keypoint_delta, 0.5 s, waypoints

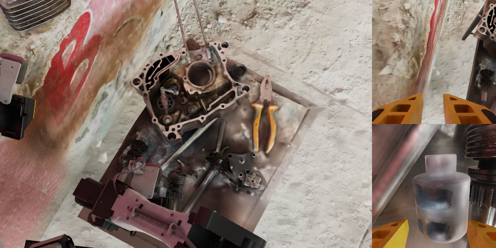R -76 1058 109, 26 96 13, 96 -24 -13, 53. L -300 780 270, 14 83 54, 97 0 -26, 17. Camera 1083, 0 96 28, 100 0 0

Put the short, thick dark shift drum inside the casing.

R504503506542491494461511505 L500500500505500499496500501
